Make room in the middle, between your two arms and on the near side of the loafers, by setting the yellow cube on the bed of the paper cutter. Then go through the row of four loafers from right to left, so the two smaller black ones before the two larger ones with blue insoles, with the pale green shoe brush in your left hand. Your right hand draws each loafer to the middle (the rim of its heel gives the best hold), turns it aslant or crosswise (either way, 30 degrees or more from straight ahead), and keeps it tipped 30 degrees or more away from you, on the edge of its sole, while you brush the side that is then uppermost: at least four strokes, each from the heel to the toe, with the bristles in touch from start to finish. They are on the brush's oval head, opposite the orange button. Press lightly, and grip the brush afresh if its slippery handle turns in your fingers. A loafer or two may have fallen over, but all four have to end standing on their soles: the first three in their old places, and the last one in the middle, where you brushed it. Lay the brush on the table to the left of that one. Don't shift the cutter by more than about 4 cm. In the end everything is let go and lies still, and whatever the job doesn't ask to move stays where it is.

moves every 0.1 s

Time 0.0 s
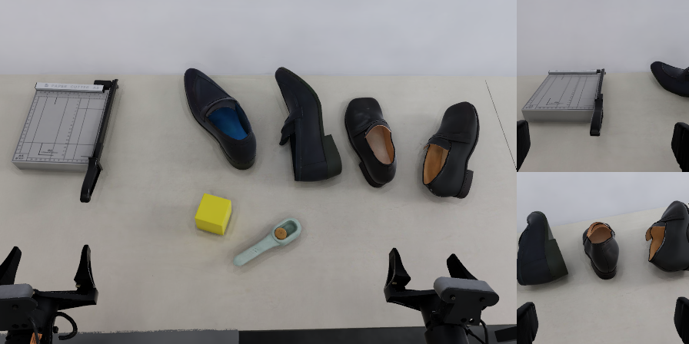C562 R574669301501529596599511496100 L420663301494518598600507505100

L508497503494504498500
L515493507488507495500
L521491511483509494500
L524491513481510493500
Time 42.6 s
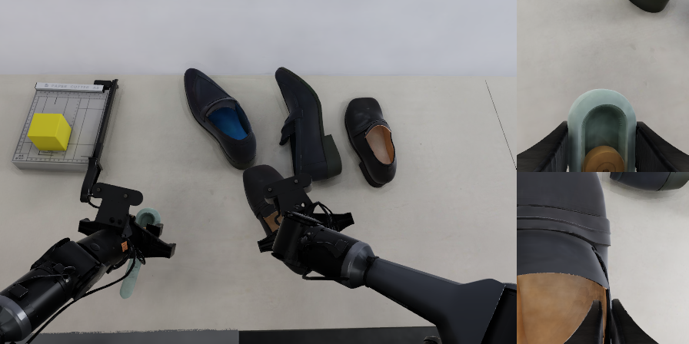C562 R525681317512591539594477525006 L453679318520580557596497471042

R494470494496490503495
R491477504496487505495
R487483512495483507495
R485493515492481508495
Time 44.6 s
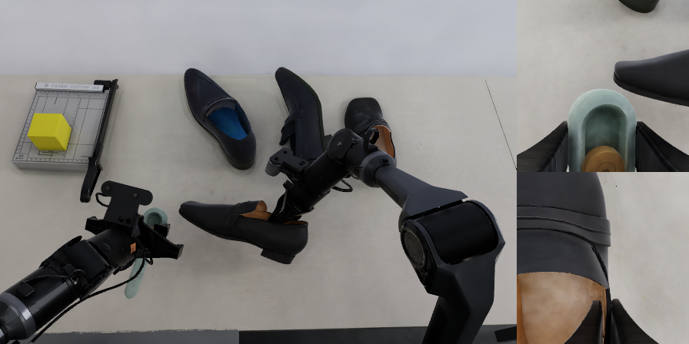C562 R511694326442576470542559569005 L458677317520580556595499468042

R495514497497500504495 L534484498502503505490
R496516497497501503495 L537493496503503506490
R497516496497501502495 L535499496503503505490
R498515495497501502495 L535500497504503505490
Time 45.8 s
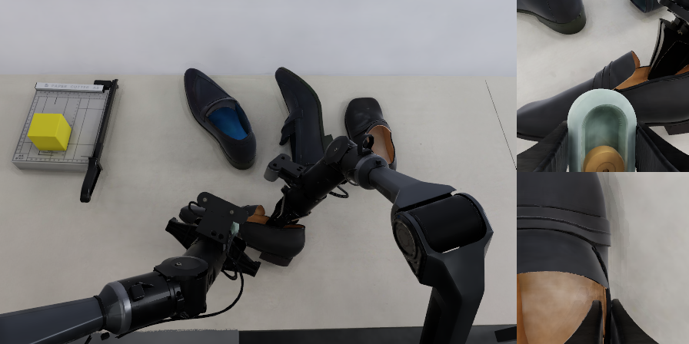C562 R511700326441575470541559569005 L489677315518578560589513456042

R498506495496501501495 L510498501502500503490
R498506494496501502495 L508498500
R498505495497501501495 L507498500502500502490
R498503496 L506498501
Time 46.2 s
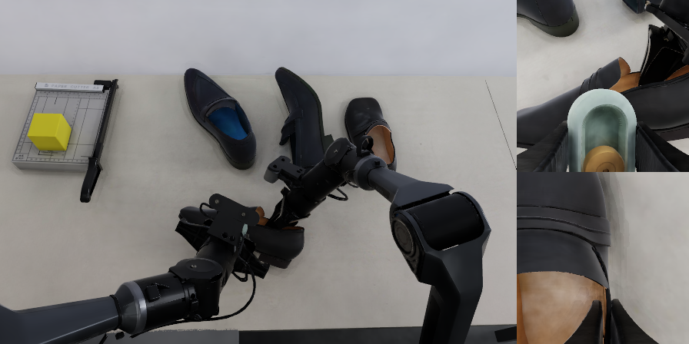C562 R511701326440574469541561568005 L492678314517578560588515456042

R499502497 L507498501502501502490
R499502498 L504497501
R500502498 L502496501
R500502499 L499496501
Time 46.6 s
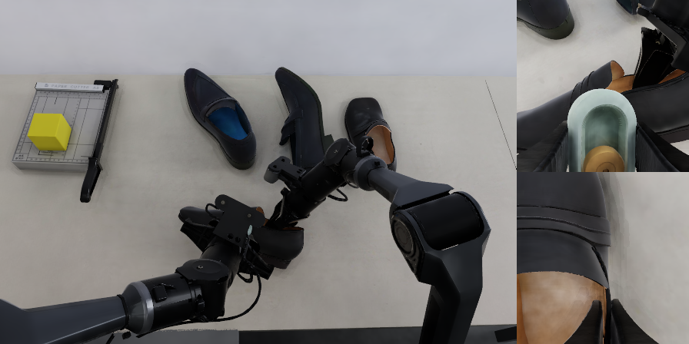C562 R510701325440574469541562567005 L494678314518578561588515455042

L499497501
L499497501
L498497502
L499497502
L499498501
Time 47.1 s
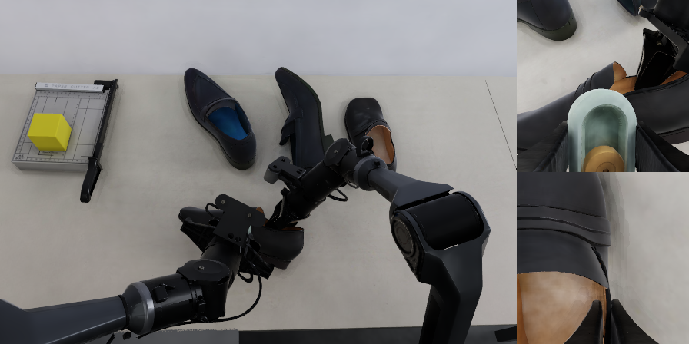C562 R510701325440574469541562567005 L494678315517577561588517455042

hold
hold
hold
L513503494504501503490
R500502500501500501495 L527506489508502506490
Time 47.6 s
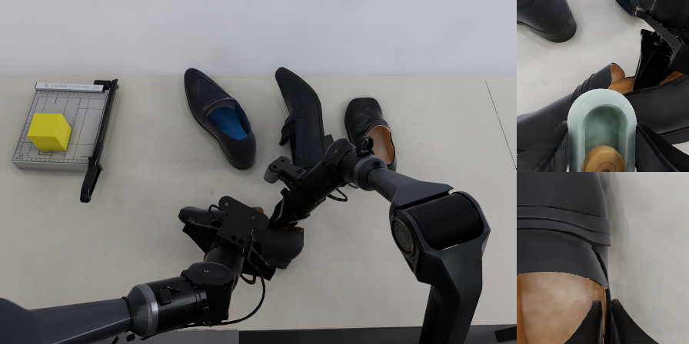C562 R510701325440574469541562567005 L496678314515576563587520455042

R500503500 L529507488509502507490
R500502500 L530507487510501507490
L531507487511501508490
L528506489510501507490
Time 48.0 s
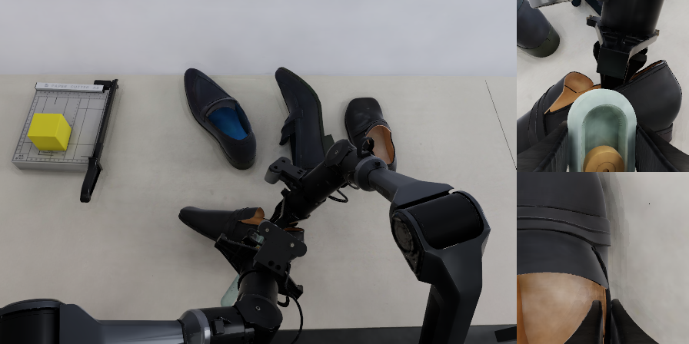C562 R510701325439573469540562568005 L508681309511570571582533454042

L528512493508501508490
L529518498508501509490
L525518500507501509490
L512516504504501505490
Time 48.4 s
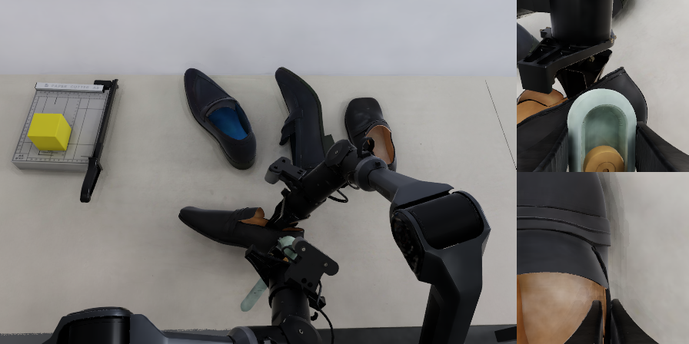C562 R510701325439573469540562567005 L517686308507565575578543455042

L500514509501500502490
L484501512499498496490
L472492513497497492490
L462490516495497488490
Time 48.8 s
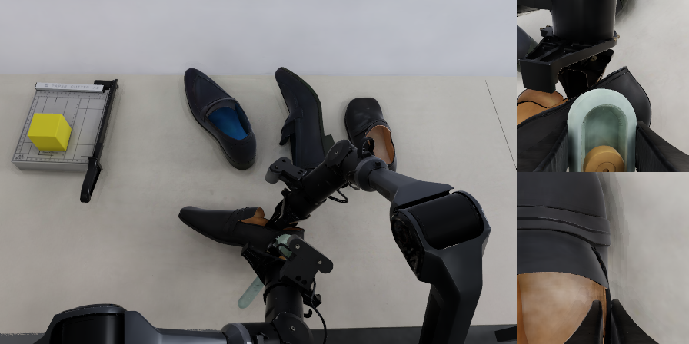C562 R510701325439573469540562567005 L516687309510565575578542454043

L458490519494497487490
L458495521492497488490
L458500521490497490490
L455504520488495493490
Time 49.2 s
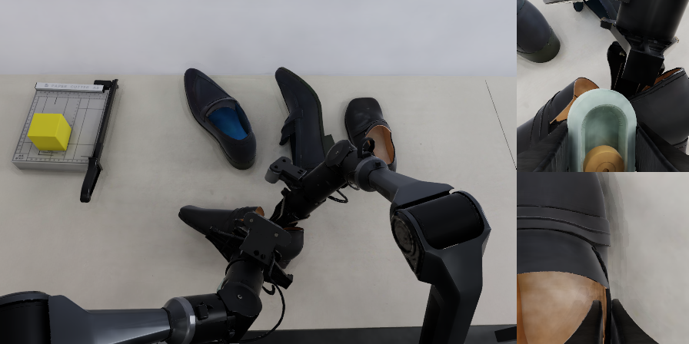C562 R510701326439573470541562567006 L502683316518569570585524453042

L456506516487494495490
L458507511486493496490
L458508508485493497490
L458508508486492497490
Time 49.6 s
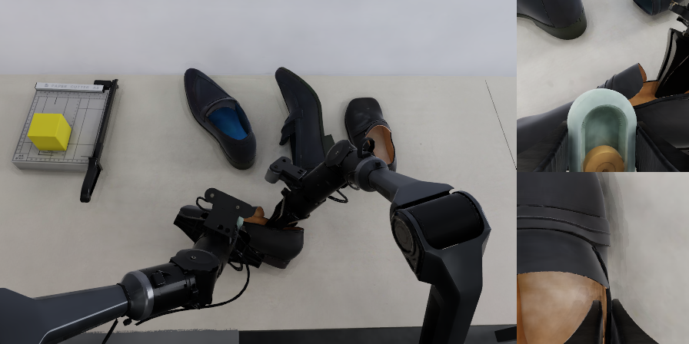C562 R510701326439573470541562567006 L489684321517577561590513458043

L459509509488492497490
L460509511490491497490
L461509513492491497490
L464508515493491496490
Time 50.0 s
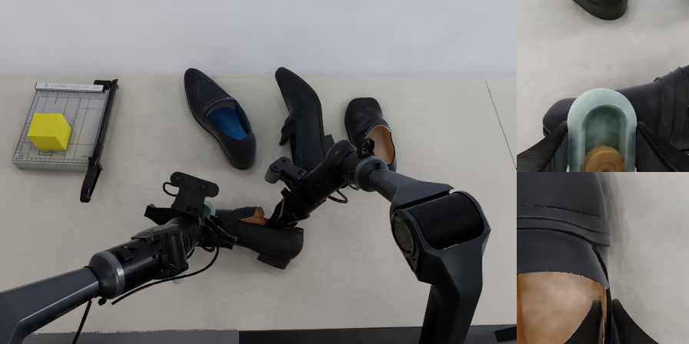C562 R510701326439573470541562567006 L477685325514582555594507466043

L464508515493490496490
L475498507495493498490
L485488497496497500490
L507485488501502501490
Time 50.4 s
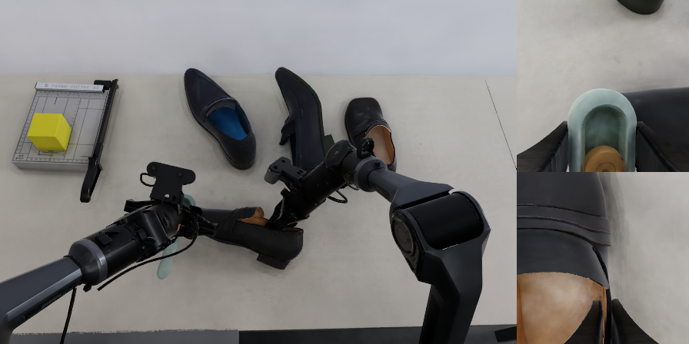C562 R510701325439573470541562567006 L468684327510585551596505473043

L525485484505506501490
L531489484506506500490
L533490484508506501490
L533491485508506501490
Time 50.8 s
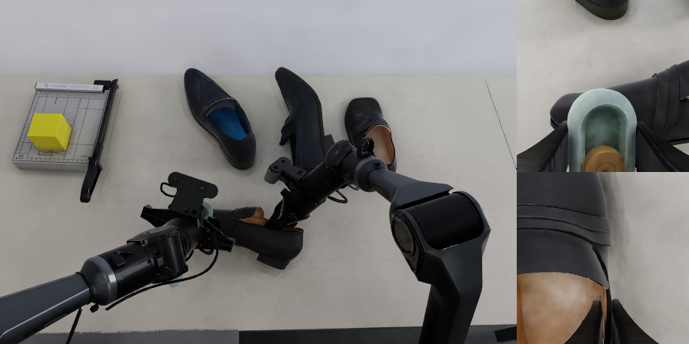C562 R510701325439573470541562567005 L478681322512582556593510465043

L532492485507506501490
L521496491505503501490
L517497492504502501490
L514498492503502501490
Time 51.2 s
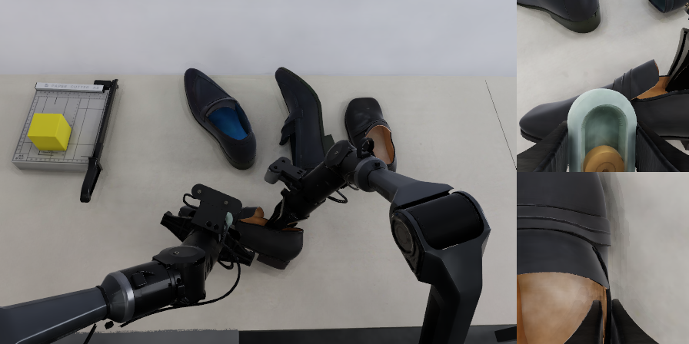C562 R510701325439573470541562567005 L486679318515578561591514460043

L514498492503502501490
L513498493502502501490
L511499495502502501490
L509499496
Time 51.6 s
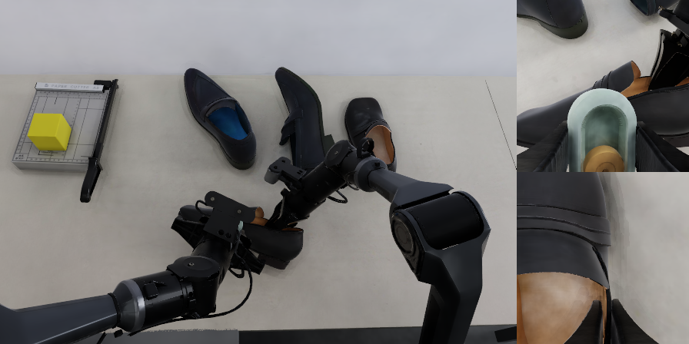C562 R510701325439573470541562567005 L490678316516577562589516457042

L508499496502501500490
L507499497
L507500497502501500490
L506500497
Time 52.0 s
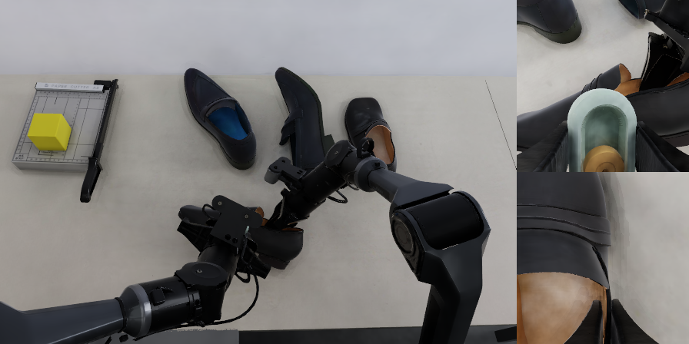C562 R510701325439573470541562567005 L493678315516576563588518456042

L503500498
hold
hold
hold
L514504495503500504490
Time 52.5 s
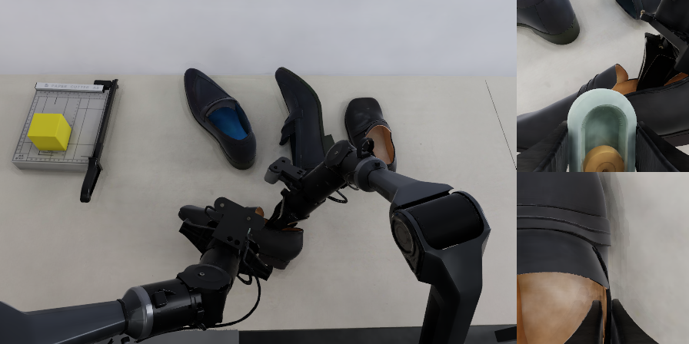C562 R510701325439573470541562567005 L494678315516575564588519456042

L527507489507502508490
L528507488507502508490
L530507488508502509490
L531507488509502510490
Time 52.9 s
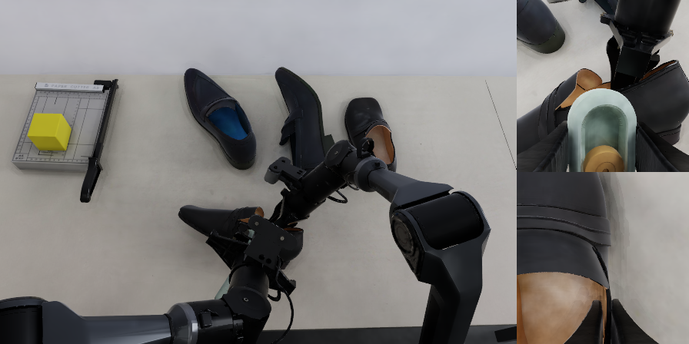C562 R510701325439573470541562567005 L503680311512572568584529455042

L527506489508502509490
L527512492508503509490
L528517497507503510490
L525518500506502509490
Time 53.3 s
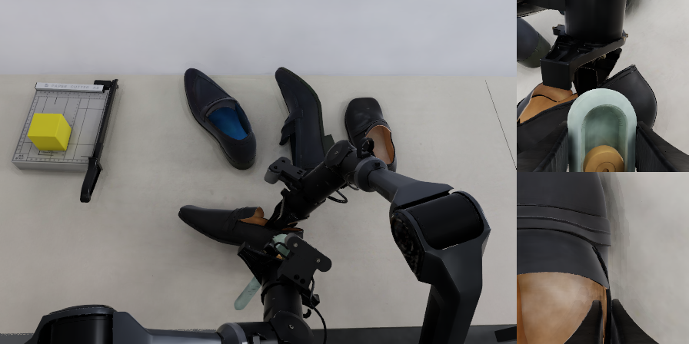C562 R510701325439573470541562567005 L515685308507566575578543455042

L512516504503501506490
L501513509501500503490
L484500511499499497490
L473489513498498493490
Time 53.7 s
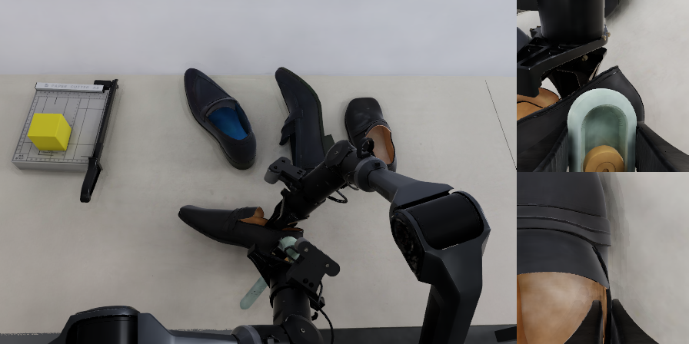C562 R510701325439573470541562567005 L517688309507565575576546454042

L463488517496498489490
L459489520495498487490
L459495521492498488490
L459500521489497490490
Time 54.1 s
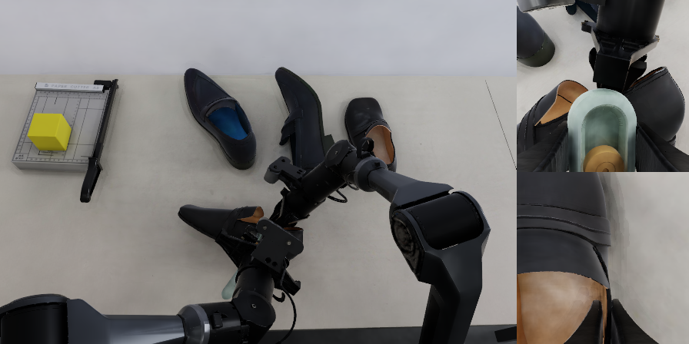C562 R510701326439573470540561568006 L505683314517569571583529452042

L456503520488494494490
L455505517487494496490
L456507511486493498490
L458507508485493498490
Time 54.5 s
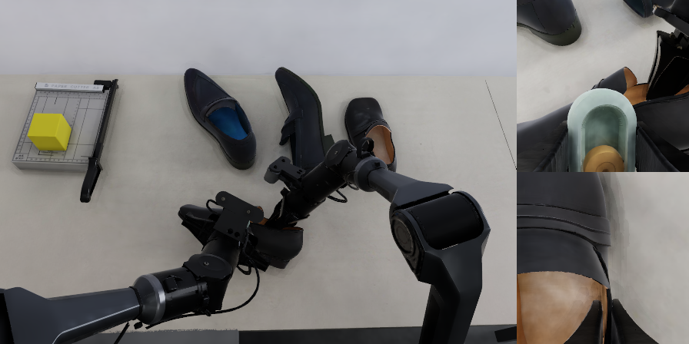C562 R510701326439573470540561568006 L492683320516576563588518456043

L459508508486493497490
L459508510488492497490
L461508512490492497490
L463508514492492497490
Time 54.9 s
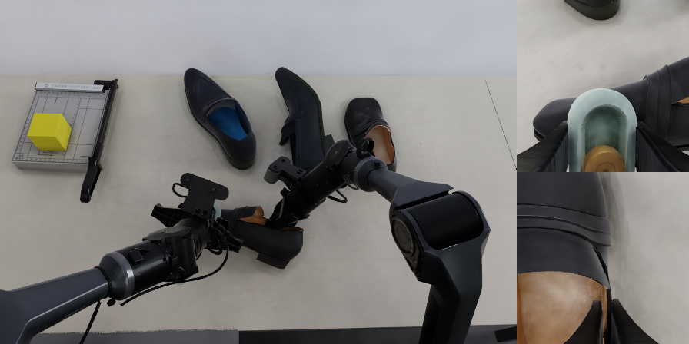C562 R510701326439573470540561568006 L478685325512583555593511464043

L465507516493492496490
L466505517494491496490
L476496507496494498490
L486487498497498499490
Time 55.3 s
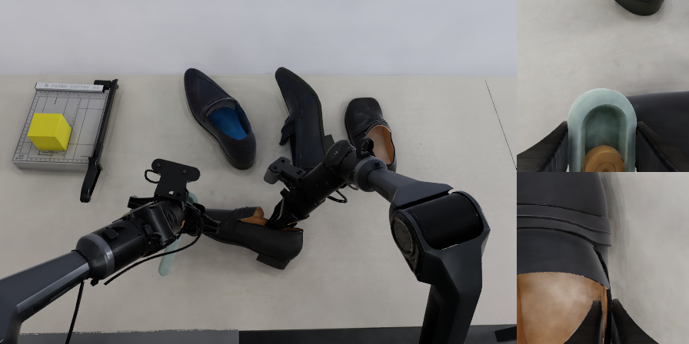C562 R510701325439573470540562568006 L468685329508586551596507472043

L508484488501503500490
L525484483504507500490
L536486480507508500490
L527489486506506500490
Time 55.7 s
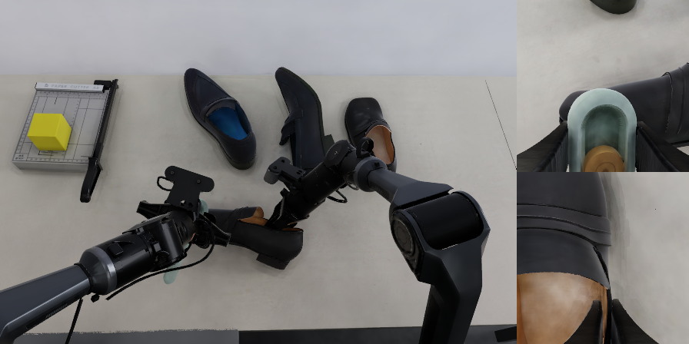C562 R510701325439573470540562568006 L474682324510585552594510466043

L527493487506505501490
L530497486507506502490
L537499483508507503490
L526501488506505502490
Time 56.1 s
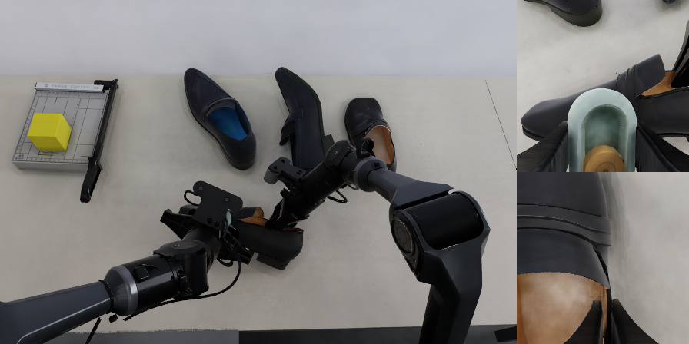C562 R510701325439573470540562568006 L485680319513581558590515459043

L527499489507505502490
L529499489510505503490
L536499486512506504490
L538501485512505505490
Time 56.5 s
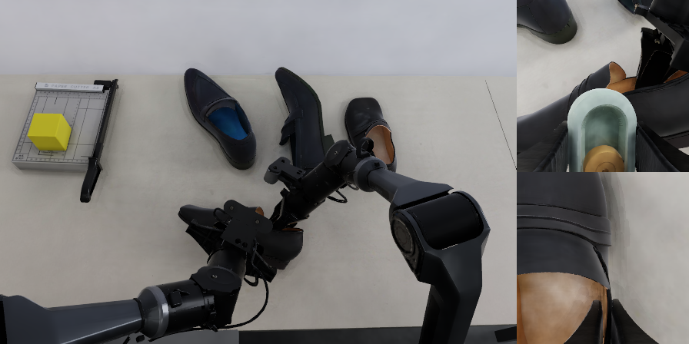C562 R510701325439573470540562568006 L497680314514574566585524454043

L538503485511503507490
L537505484510502509490
L523504490507501507490
L522508493506501508490
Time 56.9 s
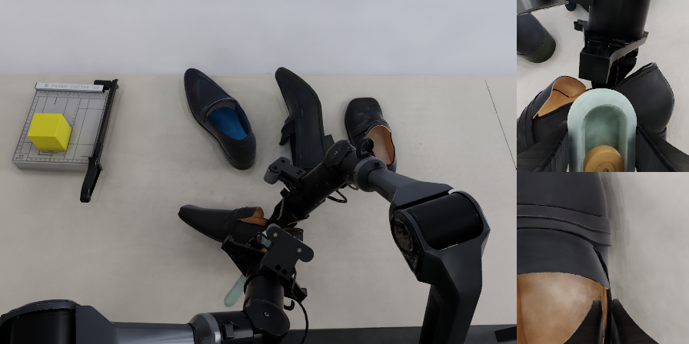C562 R510701325439573470540562568006 L509682310511569572581536453043

L525513495506501510490
L530516494507502512490
L518517499504502508490
L504515506502501504490
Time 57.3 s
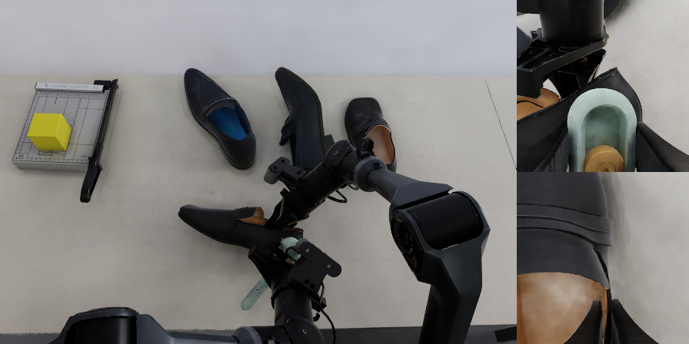C562 R510701325439573470540562568006 L518687308506566575576546454042

L484501512499499498490
L472490513498497493490
L463488517496497489490
L459489520494497487490
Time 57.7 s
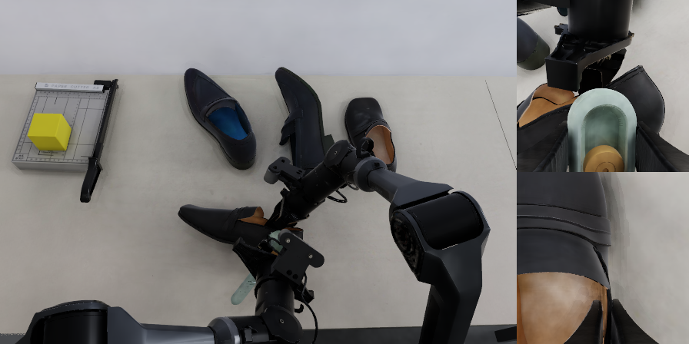C562 R510701325439573470540561568006 L511685311512567574580538453042

L458496522491497488490
L458501521489497490490
L455504520488495494490
L452506518487493497490
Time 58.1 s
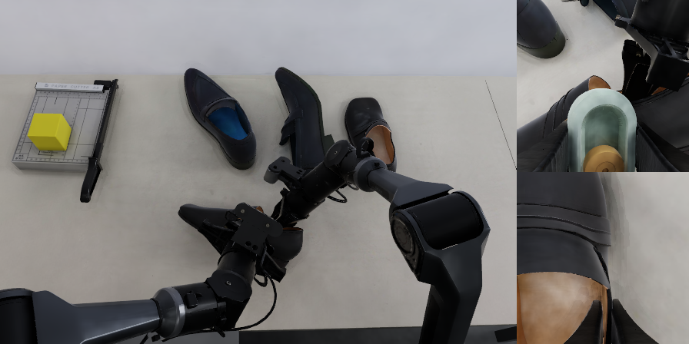C562 R510702326439573470541561568006 L499683318518572567586522453043

L455507512486493498490
L458507509486493498490
L458508509487492498490
L459508510488492498490
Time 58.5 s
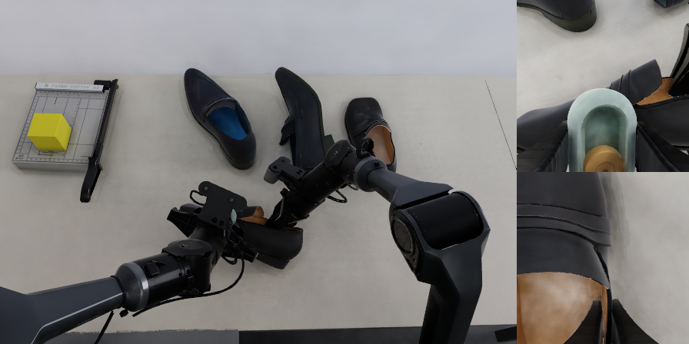C562 R510702326439573470541561568006 L485684322514580558590514459043

L460509512490492497490
L462509513492492497490
L464507515493491496490
L464507517494491497490
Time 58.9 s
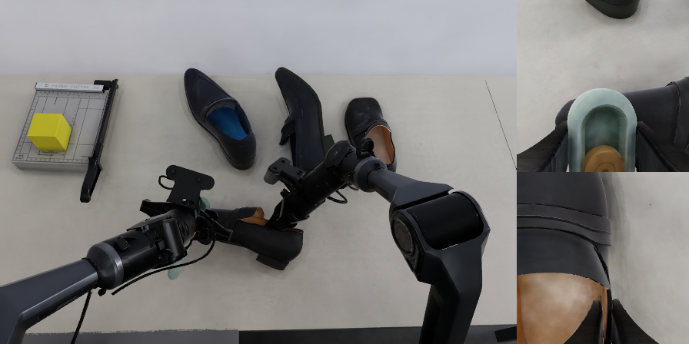C562 R510702325439573469541562567006 L473685328511584553595507469043

L474498507495494499490
R499500502 L485488498497498500490
R499500502 L508485487501503501490
R499500502 L526485483505506501490
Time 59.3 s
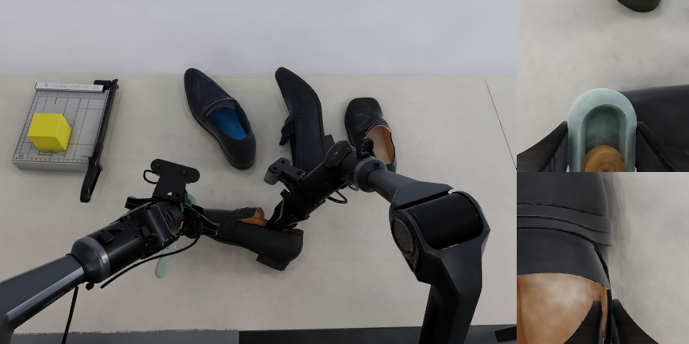C562 R510702325439573469540562567006 L469683327508586551595509470043

R499500502 L531489483506507500490
R499500502 L533490484508507500490
L533490484508507501490
R500500502 L532491485508506501490
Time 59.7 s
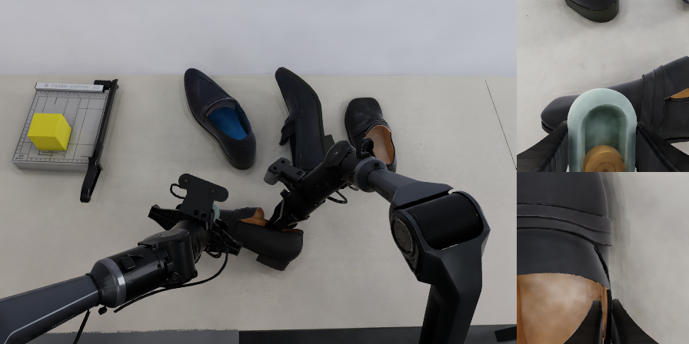C562 R510702325439573469540562567006 L481680321512581557592513462043

L521495490505504501490
L516497492504503501490
L514498493503503501490
L514498493503503501490
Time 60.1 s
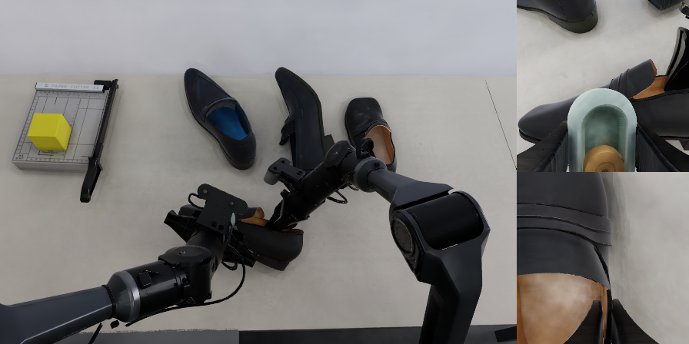C562 R510702325439573469540562567006 L487679319513579560590516459043

L514498493503503501490
L511498495
L509498496502501501490
L507499496
